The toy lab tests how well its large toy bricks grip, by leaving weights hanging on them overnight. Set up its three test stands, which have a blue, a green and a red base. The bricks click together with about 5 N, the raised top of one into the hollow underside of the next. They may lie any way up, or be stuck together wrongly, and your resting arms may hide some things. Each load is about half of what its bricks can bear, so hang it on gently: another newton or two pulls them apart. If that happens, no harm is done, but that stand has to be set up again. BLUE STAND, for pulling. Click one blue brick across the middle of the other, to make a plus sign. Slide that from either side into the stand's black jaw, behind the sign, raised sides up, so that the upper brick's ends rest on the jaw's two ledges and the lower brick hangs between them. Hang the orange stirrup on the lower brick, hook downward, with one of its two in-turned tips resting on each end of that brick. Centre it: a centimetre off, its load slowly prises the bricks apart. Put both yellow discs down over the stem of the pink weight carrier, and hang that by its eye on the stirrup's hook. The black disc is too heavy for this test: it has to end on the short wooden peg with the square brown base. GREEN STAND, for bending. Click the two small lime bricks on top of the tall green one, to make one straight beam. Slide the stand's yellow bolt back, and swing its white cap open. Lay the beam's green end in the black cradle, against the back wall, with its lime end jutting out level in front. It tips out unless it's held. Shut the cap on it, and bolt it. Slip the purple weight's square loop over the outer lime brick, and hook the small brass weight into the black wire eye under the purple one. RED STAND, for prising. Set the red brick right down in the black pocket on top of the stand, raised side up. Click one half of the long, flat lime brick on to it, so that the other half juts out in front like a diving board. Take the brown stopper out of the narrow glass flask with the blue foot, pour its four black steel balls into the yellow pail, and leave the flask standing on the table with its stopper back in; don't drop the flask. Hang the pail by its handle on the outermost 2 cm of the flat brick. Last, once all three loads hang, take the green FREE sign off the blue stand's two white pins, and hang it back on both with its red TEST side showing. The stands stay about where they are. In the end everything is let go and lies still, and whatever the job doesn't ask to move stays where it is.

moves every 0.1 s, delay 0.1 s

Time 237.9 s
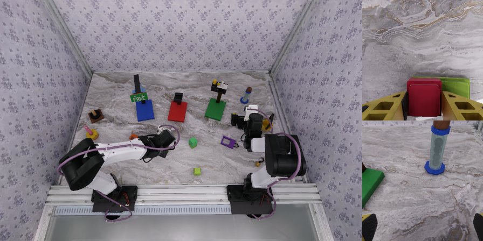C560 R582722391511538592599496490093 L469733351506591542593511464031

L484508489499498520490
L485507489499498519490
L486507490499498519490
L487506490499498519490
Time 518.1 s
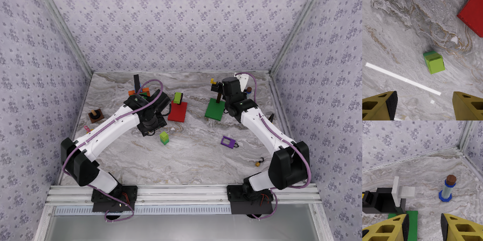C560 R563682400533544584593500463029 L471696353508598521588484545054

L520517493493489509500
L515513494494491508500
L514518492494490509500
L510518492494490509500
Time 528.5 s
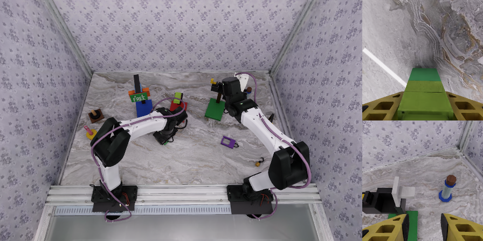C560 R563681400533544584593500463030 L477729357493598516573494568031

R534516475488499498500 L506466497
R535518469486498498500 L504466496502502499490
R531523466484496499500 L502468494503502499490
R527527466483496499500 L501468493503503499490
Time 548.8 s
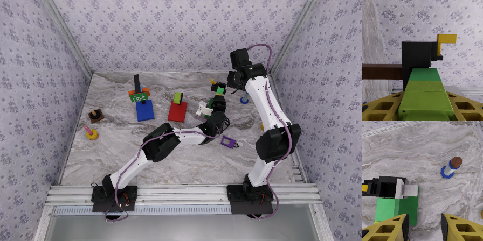C560 R564677404520577560596498471030 L548700405520491598497400492031

hold
hold
hold
hold
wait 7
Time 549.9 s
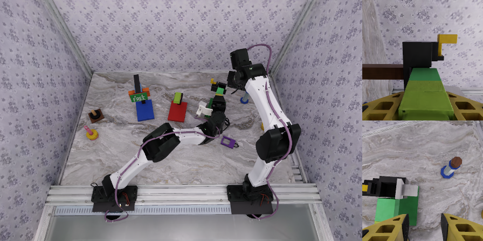C560 R564677404520577560596498471030 L548700405520492598498400492031

hold
L501500503
L502499506
L503500508
L504500511
L504500513
L505499514
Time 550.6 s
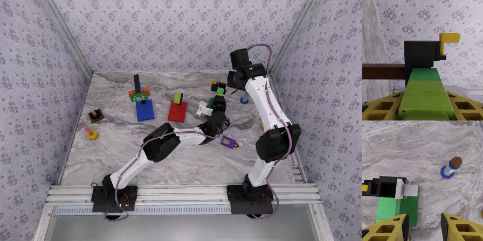C560 R564677404520577560596498471030 L549701405520491598497400492031

L505499514
L505500514
L504501511
L503501508
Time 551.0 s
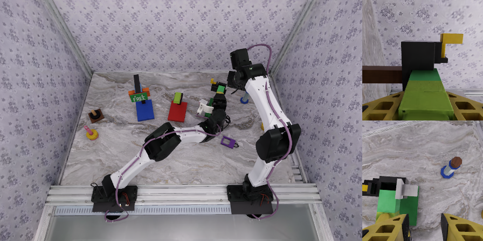C560 R564677404520577560596498471030 L550701409520490598496400491031

L502501505
L502500505
L502499505
L502499505
L502499505
L502499505
L502499505
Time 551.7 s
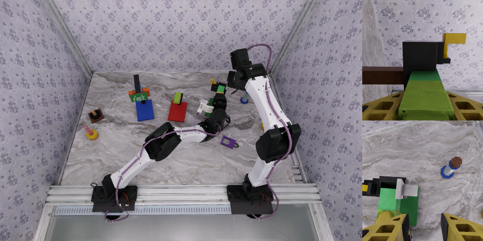C560 R564677404520577560596498471030 L550701409520491598497400491031

L501500503
hold
hold
hold
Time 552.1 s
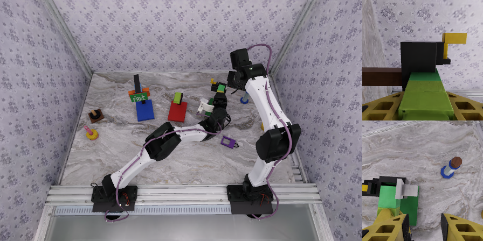C560 R564677404520577560596498471030 L551701410520492598498400492031

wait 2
L500500502
L501500503
L501500504501500499490
L501500504
L501500504
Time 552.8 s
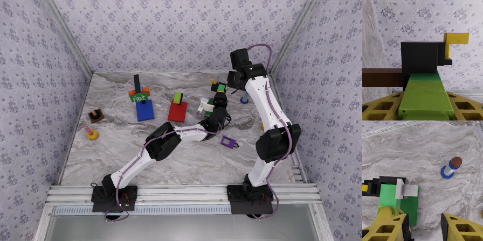C560 R564677404520577560596498471030 L551701411520491598498400492031

L501500503
L501500504
L500500500
hold
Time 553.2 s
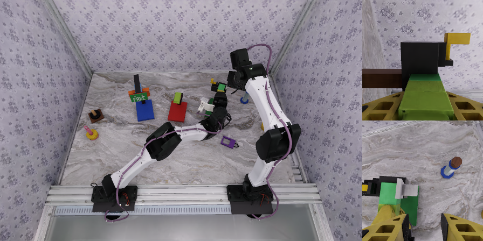C560 R564677404520577560596498471030 L551701411520491598497400491031

hold
L499500498
L498500497
L498500497
L498500496
L497499495
L496499495
L497499495
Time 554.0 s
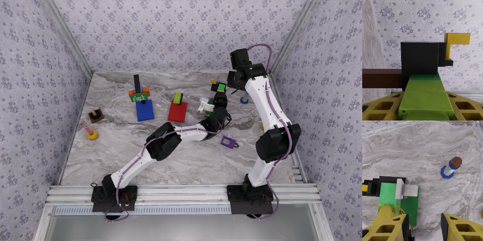C560 R564677404520577560596498471030 L551701411519491598497400491031

L498500496
L499500499
L500500500500500500490
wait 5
R502502501500501500500
R504504503501502500500
R505506504501503500500
R507507506502504501500
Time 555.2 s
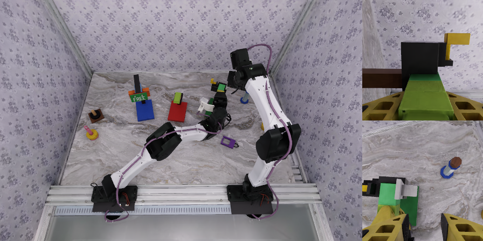C560 R564677404520577560595498470030 L551701411519490598496400491031

R507510506502504501500
R505510505501504500500
R504511504500503500500
R504511505501503500500
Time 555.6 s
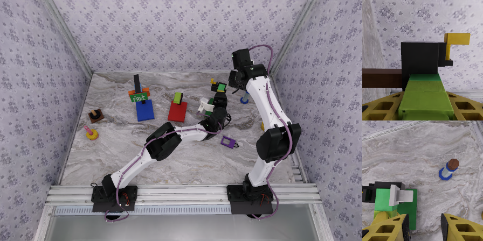C560 R566678405522576561595499467030 L551701411519490598496400491031

R505513506501503500500
R506515506500503500500
R505514507
R504515508
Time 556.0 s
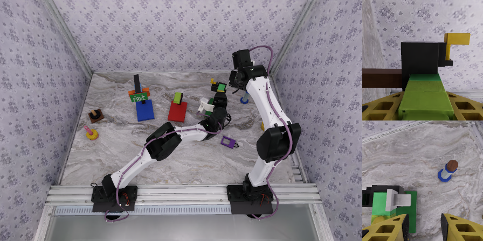C560 R567678406523575562594500465030 L551701411519490598496400491031

R503518508500502500500
R503521508
R503521508
R503520509
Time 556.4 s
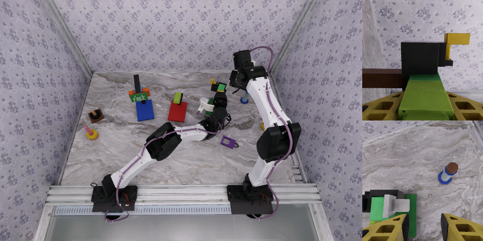C560 R568680408523575562594501465030 L551701411519490598496400491031

R503522509
R502523508
R501524508497500499500
R500524509497500499500
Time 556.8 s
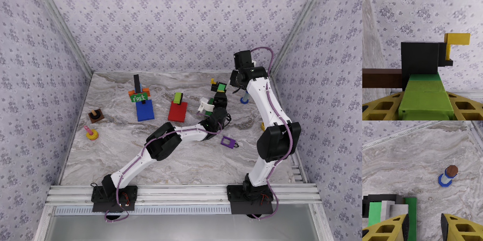C560 R568680409523574563593502464030 L551701411519490598496400491031

R497521506496500499500
R495519503496499499500
R493516501496498499500
R491513500496498499500
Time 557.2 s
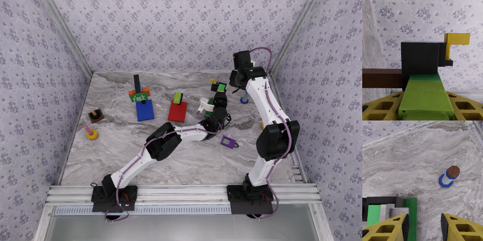C560 R568682410523574563593501464030 L551701411519490598496400491031

R492512499496498499500
R490512500496498499500
R488512502496498499500
R487511503496499499500
R487511503496499499500
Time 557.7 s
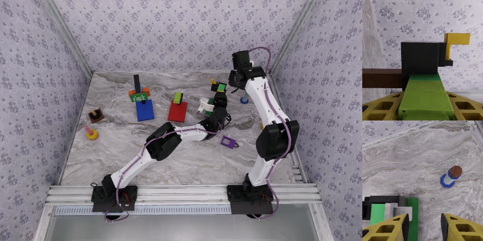C560 R566681411523574564594502465030 L551701411519490598496400491031

R487512501495499499500
R488512500494500499500
R488513500494500499500
R487514500494500499500
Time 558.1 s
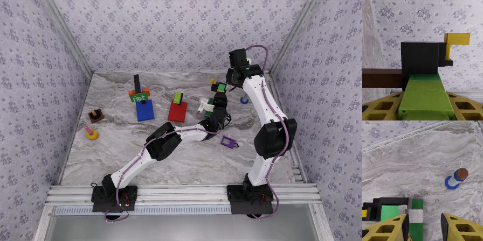C560 R563680413522573564594502465030 L551701411519490598496400491031

R488515498494500499500
R488515499494500498500
R488515499495500498500
R488515500495500498500
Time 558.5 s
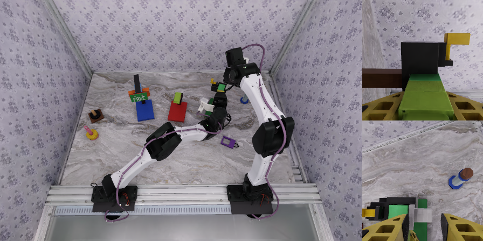C560 R561680413522574564594502465030 L551701411519490598496400491031

R489516499495500498500
R489516500495500499500
R489517500494500499500
R489516501495500499500
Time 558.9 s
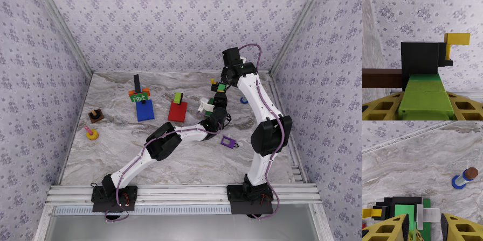C560 R558680414522574564594503465030 L551701411519490598496400491031

R488516501495500498500
R489516502496500498500
R489515503497500499500
R490515504498500499500
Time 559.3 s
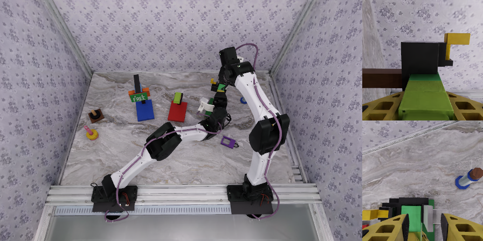C560 R556681415522573564594503465030 L551701411519490598496400491031

R490514506
R490513506
R489515507499500499487
R488515506499500500487
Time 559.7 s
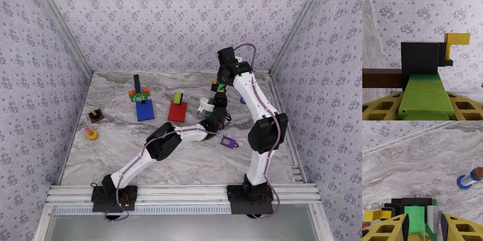C560 R555682416522574564594502465024 L551701411519490598496400491031

R487516506499500500493
R488516506
R490519506
R491520505498500499500
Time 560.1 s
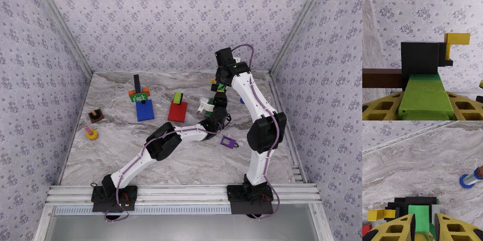C560 R553683416522574564594503465017 L551701411519490598496400491031

R491522504497500498500
R491525502496499498500
R491528502495499498500
R492528501495499498500
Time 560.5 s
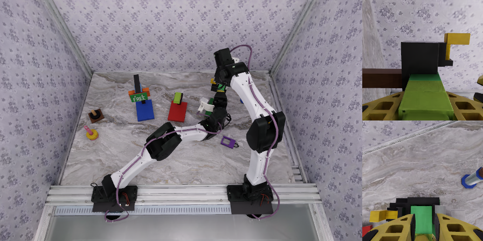C560 R552683416522573564594503465017 L551701411519490598496400491031

R490529502496500498500
R489530502496500498500
R488529503496499498500
R490526503496499498500
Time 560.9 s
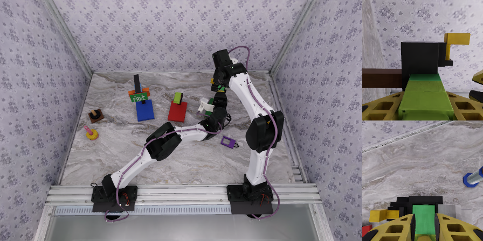C560 R551685417522574564594502465017 L551701411519490598496400491031

R493524502496500498500
R497522502497501499500
R500520502497501499500
R503520503497502499500
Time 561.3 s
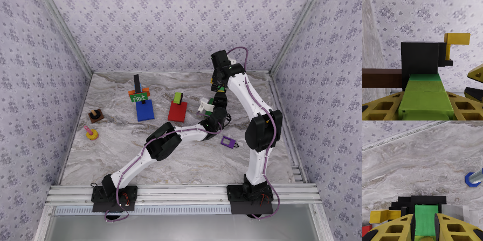C560 R550687417522574563594502465017 L551701411519490598496400491031

R504520503497502498500
R502520502497501498500
R502520502497501498500
R502520502496501498500
R502520502496501498500
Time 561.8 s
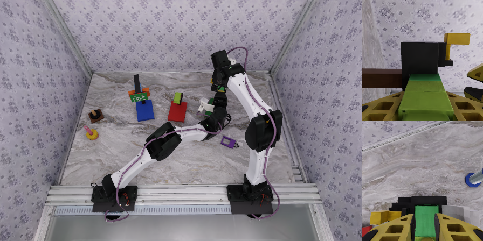C560 R550687417522574564594502465017 L551701411519490598496400491031

R502520502496501498500
R502520502496501498500
R502520502496501498500
R502520502496501498500
R502517501497501499500
R501511500
R502507498
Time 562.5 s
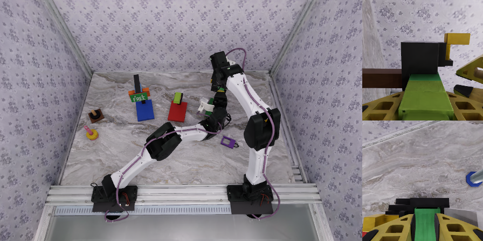C560 R550690418523575562593501464017 L551701411519490598496400491031

R502507498
R502507497
R502506497
R502506497
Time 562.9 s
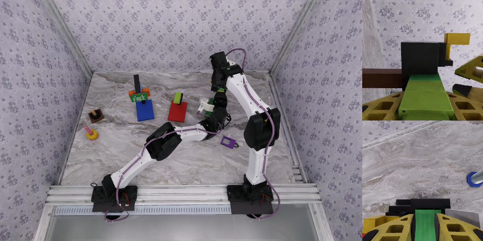C560 R550690418523575563593501464017 L551701411519490598496400491031

R502506497
R502506497
R502506497
R502506497
R502506497
R502506497
R502506497
R502505497
R502505496
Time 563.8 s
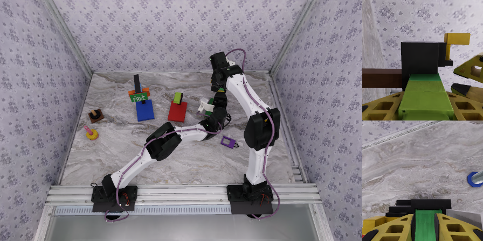C560 R550691419523574563593502464017 L551701411520490598496400491031

R502504496
R497487495502499500513
R491468494506498502513
R493466489505498501508
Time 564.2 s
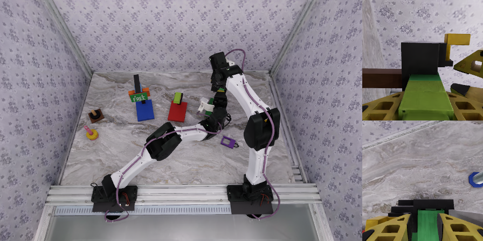C560 R549690419522574564594503465029 L551701411520490598496400491031

R497463484503499501500
R497457482504499501500
R496452481505499501500
R496449481506499502500
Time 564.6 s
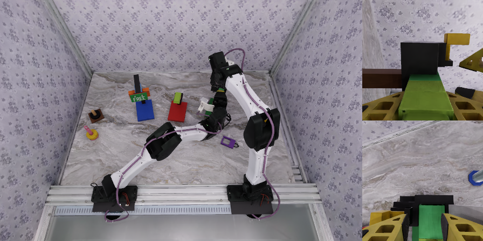C560 R549688417523575562593501464030 L551701411520490598496400491031

R493448482506499502500
R492456485506498502500
R493463487505498502500
R497476490503499501500
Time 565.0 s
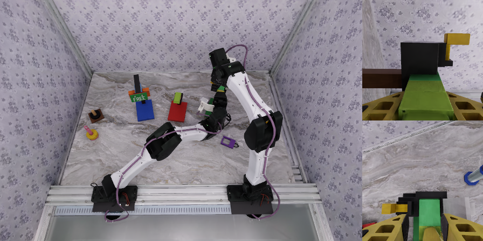C560 R549682415523574564593502464030 L551701411520490598496400491031

R498482493502499501500
R498485495
R499487496502500501500
R498490497
R498493497501500501500
R499495498
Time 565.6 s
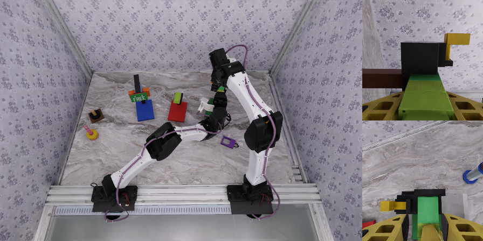C560 R549683414523574563593502464030 L551701411520490598496400491031

R500498499500500500500
R500499499
R499498499
R499498499
R499497500
R499497500
R499497500
R499497500
R498497500
R498497500
R498497500
R498497500
R498497500
R498497500
R499497500
R499497500
R499497500
R499497500
R499497500
R499497500
R499497500
R499497500
R499497500
R499497500
R499497500
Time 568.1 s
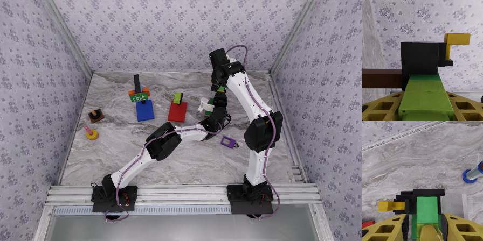C560 R549683414523574563593502464030 L551701411520490598496400491031

hold
hold
hold
R500501498
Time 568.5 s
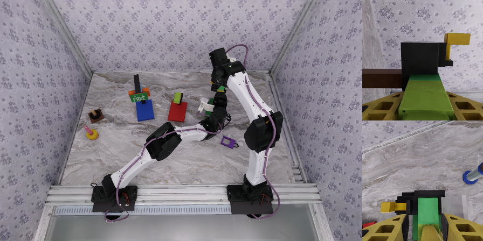C560 R549682415523574563593502464030 L551701411520490598496400491031

R499498499500499501500
R498496499501499501500
R498493500502499502500
R496490500503499503500
R496487500504498504500
R495484501505498505500
R494482501506498505500
R492479501507497506500
R491476502508497507500
R492476502508497507500
R495476501508497507500
R498477499507498506500
R500478498507498506500
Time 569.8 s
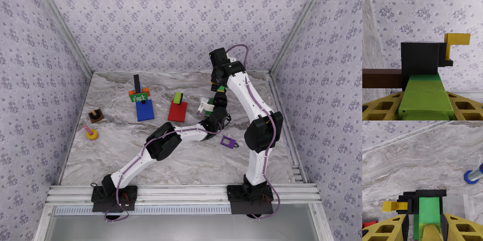C560 R548681415522574564593503464030 L551701411520490598496400491031

R503481497506498505500
R506484496505498505500
R507488496504498504500
R504490497504497504500
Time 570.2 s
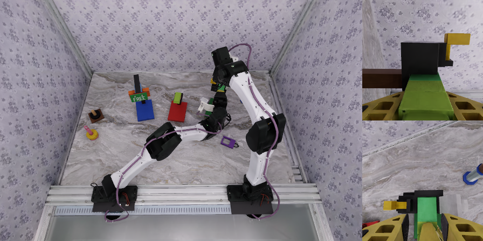C560 R550679414521573565593505463030 L551701411520490598496400491031

R503490497504496503500
R503489497504496502500
R505488497504496502500
R506488497504495502500
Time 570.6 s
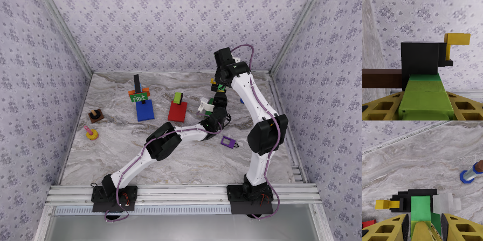C560 R552680413522574564593504464030 L551701411520490598496400491031

R507488496504495502500
R504489497504495502500
R503488498505496502500
R503488497505496503500
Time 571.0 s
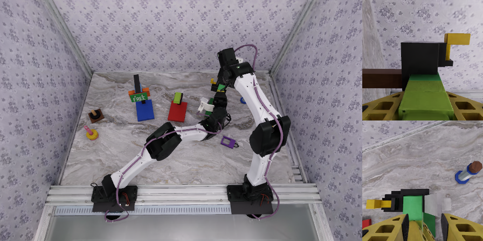C560 R555680412522574563593503464030 L551701411520490598496400491031

R505489497505496503500
R507489497505496503500
R507488497505497503500
R504488498505496503500
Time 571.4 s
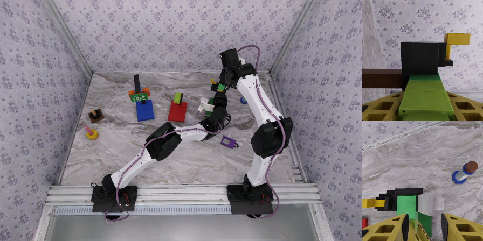C560 R558680410522574563593502465030 L551701411520490598496400491031

R503489498505496503500
R504489497505496503500
R505489497505496502500
R505489497505497502500
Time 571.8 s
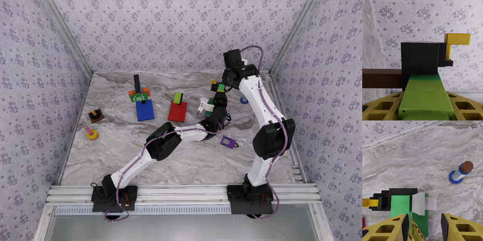C560 R560680409522574563594502465030 L551701411520490598496400491031

R505489497505497502500
R504490498505496503500
R505490498505496503500
R505489498505496503500
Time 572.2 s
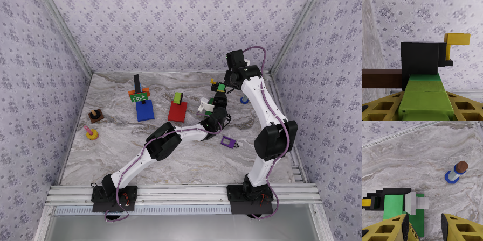C560 R562680408523574563594502465030 L551701411520490598496400491031

R505489497505496503500
R503489497505496503500
R503491499505496502500
R503493501505496502500
